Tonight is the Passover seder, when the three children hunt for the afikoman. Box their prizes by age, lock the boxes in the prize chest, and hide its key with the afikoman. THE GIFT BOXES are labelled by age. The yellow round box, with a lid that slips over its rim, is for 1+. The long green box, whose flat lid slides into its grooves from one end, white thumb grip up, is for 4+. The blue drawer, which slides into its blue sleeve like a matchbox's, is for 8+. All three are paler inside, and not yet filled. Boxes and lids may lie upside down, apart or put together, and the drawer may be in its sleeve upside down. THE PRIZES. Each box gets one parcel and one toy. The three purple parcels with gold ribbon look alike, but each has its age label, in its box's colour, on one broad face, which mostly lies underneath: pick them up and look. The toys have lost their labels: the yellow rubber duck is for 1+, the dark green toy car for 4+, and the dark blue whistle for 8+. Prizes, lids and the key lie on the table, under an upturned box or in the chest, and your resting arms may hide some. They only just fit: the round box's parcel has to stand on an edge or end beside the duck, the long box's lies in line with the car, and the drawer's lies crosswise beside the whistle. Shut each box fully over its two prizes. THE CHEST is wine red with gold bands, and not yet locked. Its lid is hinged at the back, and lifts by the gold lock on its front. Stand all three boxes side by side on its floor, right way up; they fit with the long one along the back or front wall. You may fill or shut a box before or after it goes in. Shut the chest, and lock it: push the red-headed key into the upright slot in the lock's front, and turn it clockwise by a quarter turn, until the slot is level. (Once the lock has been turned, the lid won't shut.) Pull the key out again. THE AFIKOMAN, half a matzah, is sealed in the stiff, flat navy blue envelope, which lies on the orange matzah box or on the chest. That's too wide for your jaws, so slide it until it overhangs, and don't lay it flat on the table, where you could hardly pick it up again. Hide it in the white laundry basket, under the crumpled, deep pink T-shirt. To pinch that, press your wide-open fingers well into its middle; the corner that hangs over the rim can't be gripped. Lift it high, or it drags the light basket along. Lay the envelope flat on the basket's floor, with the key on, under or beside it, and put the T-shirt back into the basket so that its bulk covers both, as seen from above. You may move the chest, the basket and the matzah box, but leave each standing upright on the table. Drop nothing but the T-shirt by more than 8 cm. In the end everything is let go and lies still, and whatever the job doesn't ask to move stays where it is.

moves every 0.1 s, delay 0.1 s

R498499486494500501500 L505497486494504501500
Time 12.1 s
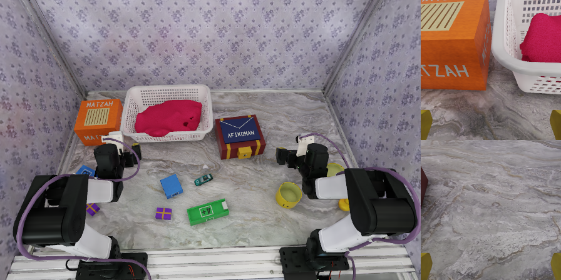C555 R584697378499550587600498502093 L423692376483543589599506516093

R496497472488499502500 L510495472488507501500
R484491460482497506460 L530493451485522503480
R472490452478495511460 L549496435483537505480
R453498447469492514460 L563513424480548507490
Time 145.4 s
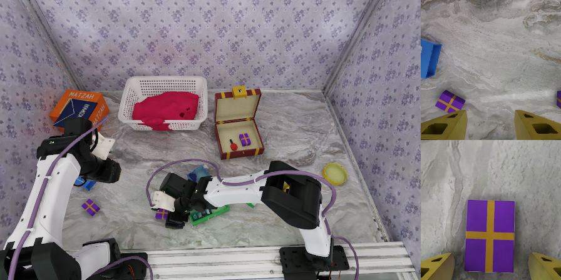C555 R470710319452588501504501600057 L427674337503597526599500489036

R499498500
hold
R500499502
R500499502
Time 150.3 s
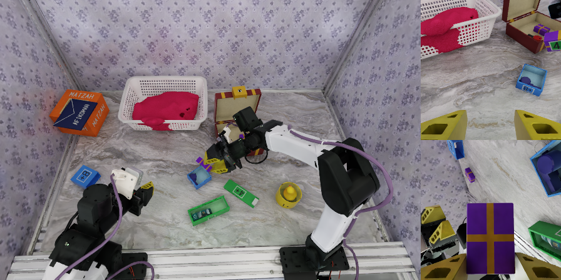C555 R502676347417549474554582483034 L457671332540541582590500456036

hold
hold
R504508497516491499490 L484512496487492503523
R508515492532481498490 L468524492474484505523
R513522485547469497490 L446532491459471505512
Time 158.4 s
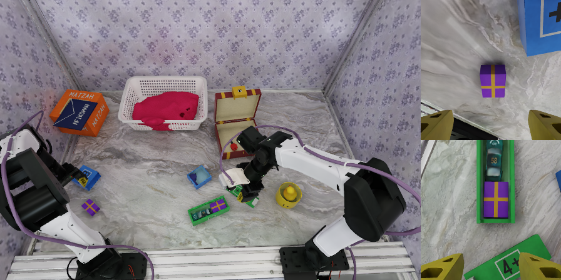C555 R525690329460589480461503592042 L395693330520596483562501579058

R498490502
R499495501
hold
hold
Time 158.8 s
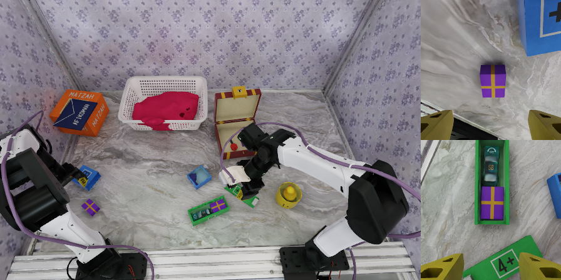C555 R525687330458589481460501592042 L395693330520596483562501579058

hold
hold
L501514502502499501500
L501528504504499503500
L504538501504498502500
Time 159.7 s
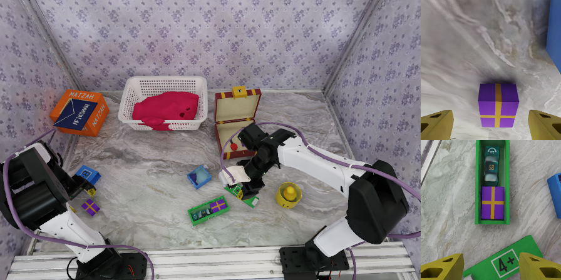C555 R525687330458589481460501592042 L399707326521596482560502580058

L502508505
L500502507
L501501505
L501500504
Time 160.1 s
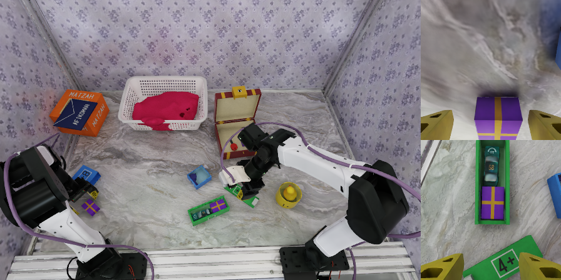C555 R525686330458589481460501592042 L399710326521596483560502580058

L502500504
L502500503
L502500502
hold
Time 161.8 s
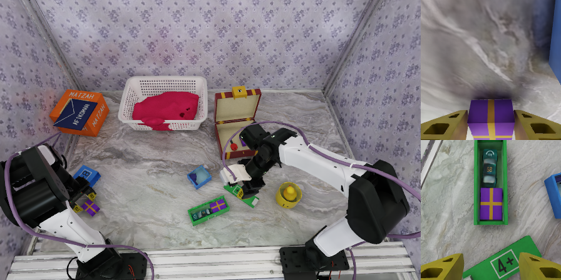C555 R525685332452585481464500593042 L399710327520596483561501579034

R519502547492519553500 L530453508514516506490
R522512536492517544500 L552457510524527509490
R518514524494514533500 L568468506528533509490
R504505509499505521500 L575480505530536507490
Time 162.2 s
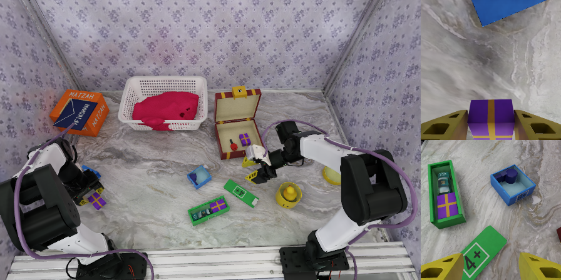C555 R534688347420560490489501599042 L408700330512599493571496570034

R497500500501501513500 L573482513533537505490
R495498496501499508500 L572479520537536502490
R496501494499499505500 L575477524539536499490
R498504492498499503500 L579473526541536494490
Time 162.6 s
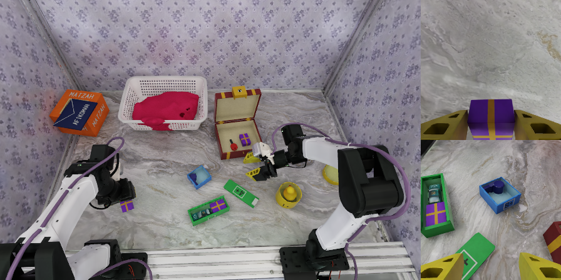C555 R535688351411546495493499600042 L439696328510598519596486522033

R498505492497499502500 L582469527542536491490
R499505493497500502500 L585464527543536487490
R499503496 L588460527543537483490
R499502497 L585459526541535480490
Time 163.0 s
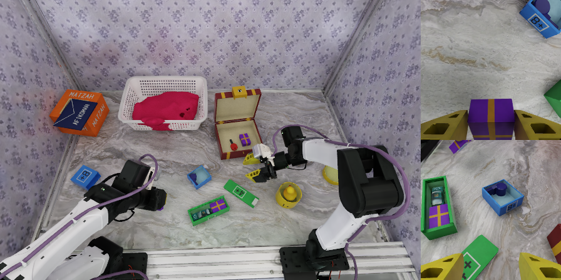C555 R534689349410544494493500600042 L466693328532586539593478471033

L583458524540535479490
L566467519531528482490
L550475515523521486490
L532474515518512489490
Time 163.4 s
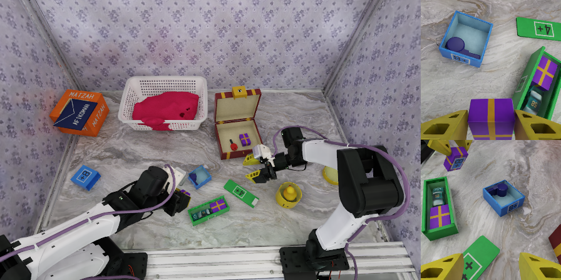C555 R534689349410543494493500600042 L485692329556572542576477439033

L522473515515508491490
L515473514513505492490
L512476513512503493490
L510478513511502494490
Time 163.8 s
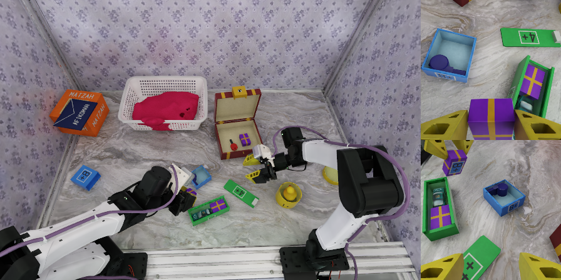C555 R534689349410543494493501600042 L490691330561567541571478433033

L509479513510502494490
L508481511509502495490
L506484510507501496490
L505487507505500497490
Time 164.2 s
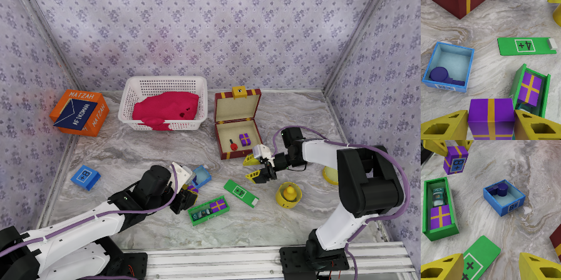C555 R534689349410543494493501600042 L491689331564563544568480430033

L503490505503500498490
L502492504
L501494503
L501494503
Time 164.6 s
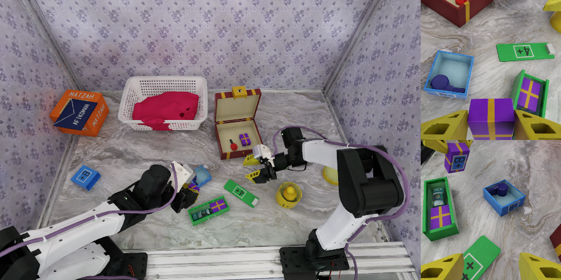C555 R534689349410543494493501600042 L492687332565561545567481429033

L501496502
L500498501
hold
hold
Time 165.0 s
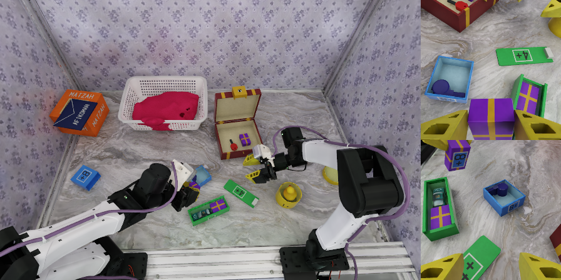C555 R534689349410543494493501600042 L493686333566560546567481428033

hold
R503489498493502494500 L496509501503506514490
R505478495485505490500 L493516503507513528490
R508453499481509483500 L494522507510524543490
R510430503481512479500 L491531507511532555490
R512417510481518473500 L490534506509538559490
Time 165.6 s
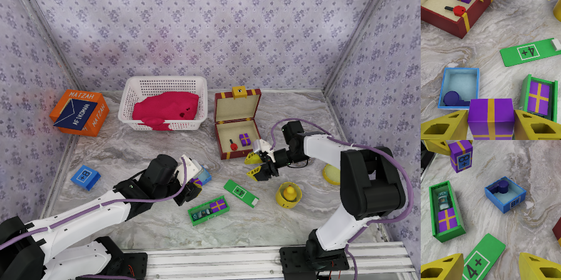C555 R535682351414550493499513599042 L495684337559569543559500419033

R515420511477523468500 L488534502507543561490
R520443521475537462500 L485532501504546560490
R525465530475548457500 L482531499501549559490
R527491539479560461500 L480529498496551558490
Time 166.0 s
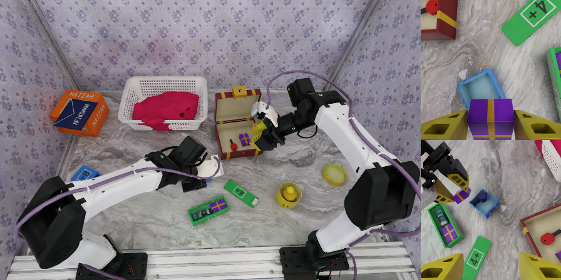C555 R536654361429570505525518595042 L499688344535588533515529406033

R528503548487567464500 L478528496493553558490
R526513551498569473500 L478526495488554556490
R521515558510569479500 L476524494485555555490
R516534553516557487500 L478523494484549550490
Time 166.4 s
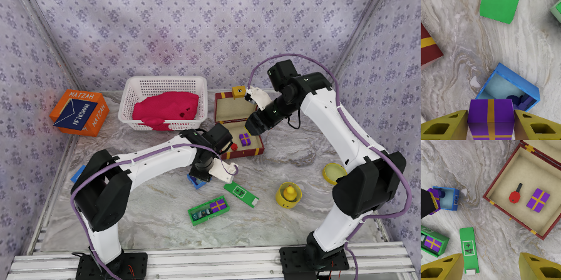C555 R538656371460590519570517569042 L503691350512596524465527410033

R512554549518545492500 L480522494484544545490
R512567539517535494500 L479527489486530535490
R509562537518530495500 L478531485489518527490
R504531536519521497500 L473526481491510522490
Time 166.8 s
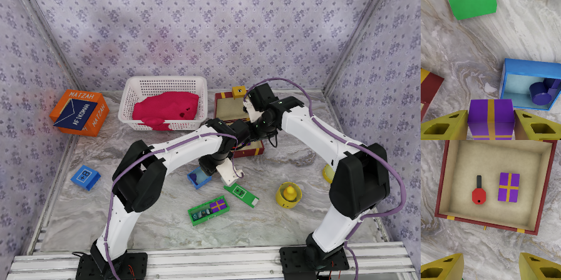C555 R540677377486593533594503533042 L507695356491598518427506432033

R502504533518514499500 L475519482493506518490
R501484531517509500500 L476515482493504517490
R502480525514506499500 L476515482493503516490
R503483518511505498500 L476515482493503516490
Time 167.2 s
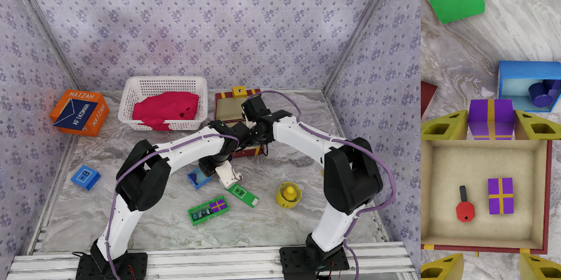C555 R540689381492591540598500520042 L506698356487598517423501437033

R504485516510505498500 L476515482493503516490
R503486513508504498500 L477514482493503515490
R502488510506502498500 L480510484494502512490
R501490506504501499500 L483506487495501509490
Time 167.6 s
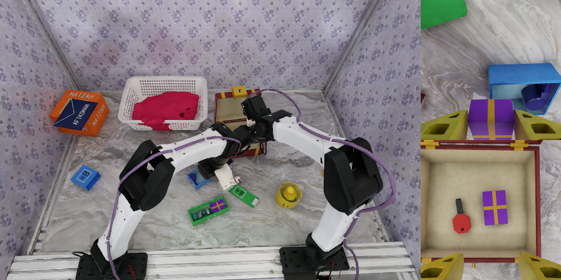C555 R541687385495589546599497516042 L504701354480597515421493439033

R499491504503500500500 L488502492497500506490
R499492503 L493501495498500503490
R498493502 L497501497
R499495501 L499501498
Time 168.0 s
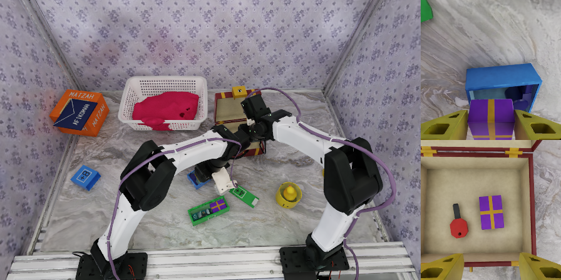C555 R541686386496587548599496515042 L501702351474596512422486439033

R499496500
R500497499
R500498499
R500498499
R500498499
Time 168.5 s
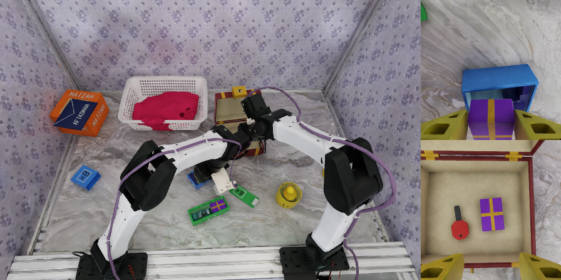C555 R541686386496587549599496515042 L500702351474596511422486439033

hold
hold
hold
R499501499
R500501499
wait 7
R504509498498499503500 L501500501
R508516496497498506500 L501500502
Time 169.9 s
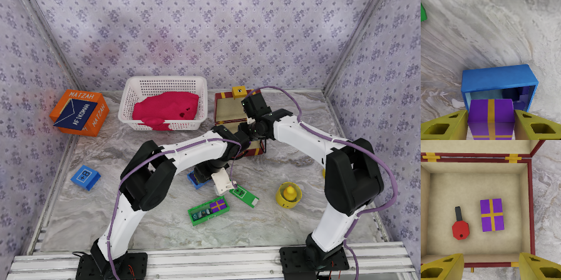C555 R541685386496587550599496515042 L500702351474596511422486439033

R515523493496499506500 L501500502
R523529491494502505500 L501500502
R516522494496501504500 L501500502
R507513497498500503500 L501499502
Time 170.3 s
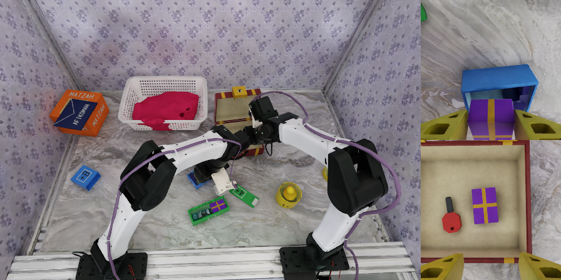C555 R546690384492589545599502515042 L500702351474596511422486439033

R501507499 L501499502
R500506499 L501500502
R501506498 L501499502
R502506498 L501499502
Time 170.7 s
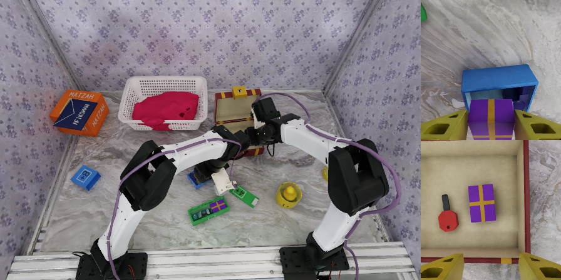C555 R546691384490589544599503516042 L500702351474596511422486439033

R502506498 L501499502
R502504499 L500499502
R502502500 L501499502
L501499502
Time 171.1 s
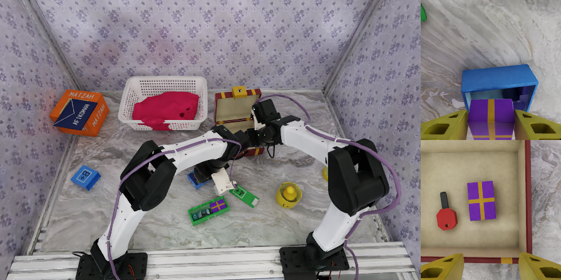C555 R547692384489589544599504516042 L500702351474596511422486440033

L501499502
hold
hold
hold
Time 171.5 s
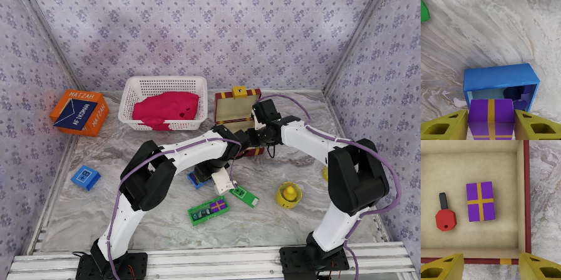C555 R547692384489589544599504515042 L500701351474596512421486440033

hold
L500505500
L500510500
L500510500
L499509500
L499507500
L500506501
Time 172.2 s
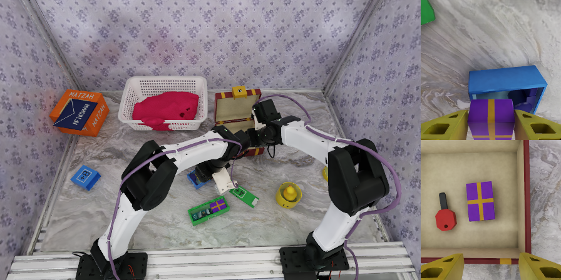C555 R547692384489589544599504515042 L501703352475596512421487440033

L500505500
L500503500
L499504500
L499504499
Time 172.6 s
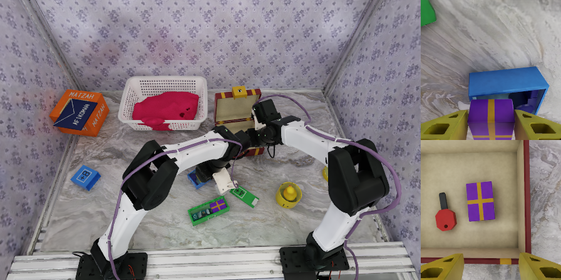C555 R547692384489589544599504515042 L502703352475596512421487440033

L499504499
L499504499
L499504500
L499504500
L499504500
L499504499
L499504499
L499504500
L499504499
L499504499
L499504499
L499504500
L499504500
L498500498
L496496497
L496493497
L496490497
L496490497
L496490497
L496491497
L496491497
L496491497
L496491497
L496491497
L496491497
L497492498
L500492500
L502493502
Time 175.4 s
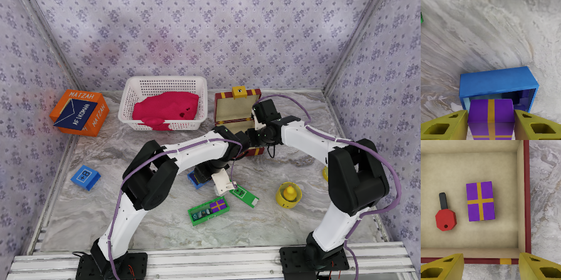C555 R547692384489589544599504515042 L500703351472596510422484440033

L502493502502499498490
L502493502502499498490
L502495502
L502497501
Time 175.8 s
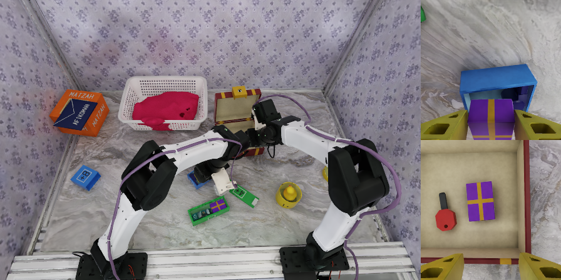C555 R547692384489589544599504515042 L500701351473596511421485440033

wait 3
L502504502
L503507503502499499490
L502510502
L502513501
L503511502
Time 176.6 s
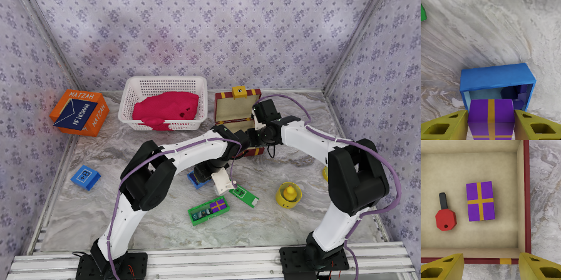C555 R547692384489589544599504515042 L500702351473596511421485440033

L505508504
L507506505502499499490
L508505506
L509505507
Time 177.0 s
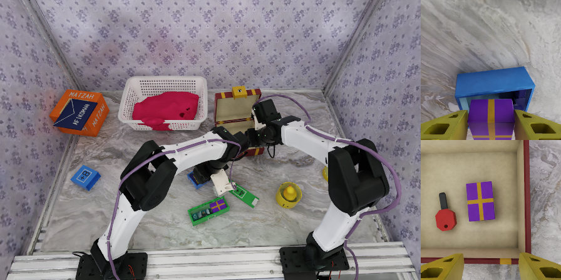C555 R547692384489589544599504515042 L500703350473596511422485440033

L510506508
L507509505
L503512502
L500515500
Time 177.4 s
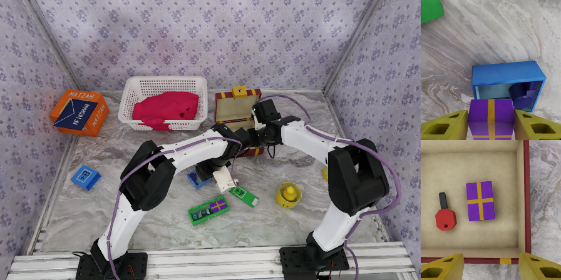C555 R547692384490589544599504515042 L502700352476596513421489439033

L499515500499500502490
L499514500
L500511501
L500510501
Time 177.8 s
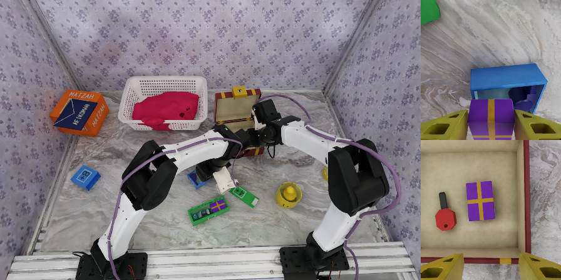C555 R547692384490589544599504515042 L502702352475596513422488439033

L500510501
L500509501
L500507501
L501504501
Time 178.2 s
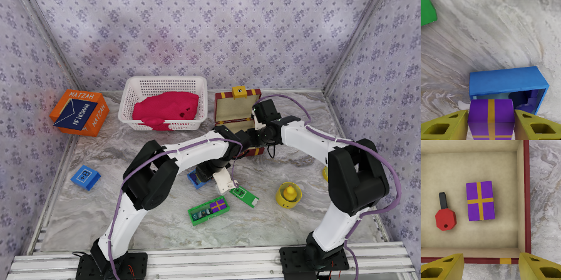C555 R547692384490589544599504515042 L502703352474596512422487439033

L501504501
L501504501
L500503501
L500503501
L500503501
L501503501
L501504501
L501503501
L501503501
L501503501
L500501500
L500498500
L499498499
L498499499
L499501499
L499503499
L499505499
L498506499
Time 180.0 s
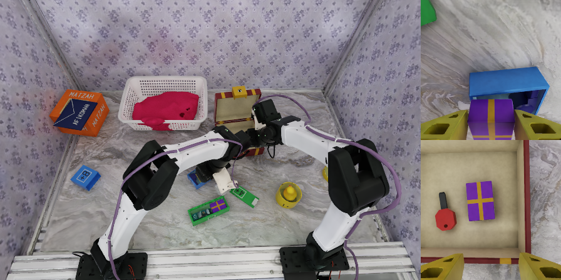C555 R547692384490589544599504515042 L502703352475596512422487439033

L498506498
L498506498
L498506498
L498506499
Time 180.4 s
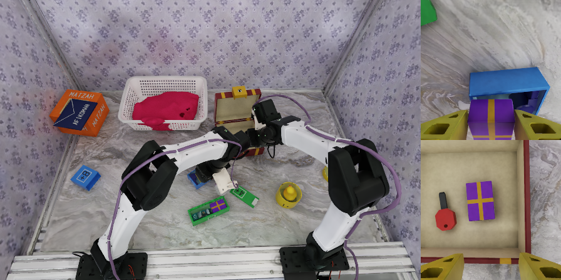C555 R547692384490589544599504515042 L502703352475596513421488439033

L498506499
L498506498
L498506498
L498506498
L498506498
L498506498
L498506498
L498506498
L498506498
L497503498
L497500497498500502490
L497498498
L498495498499499501490
L498495498
L498495498
L498495498
L498495498
L498495498
L498496498
L498496498
L499496499
L500496500
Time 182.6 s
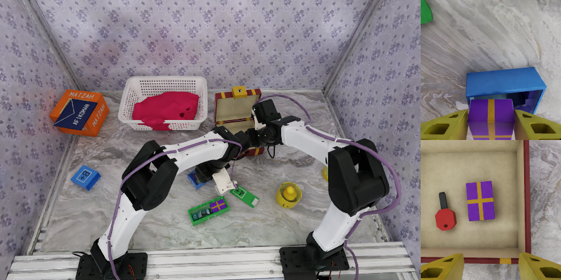C555 R547692384490589544599504515042 L501703352474596512422487439033

L500497500
hold
hold
hold
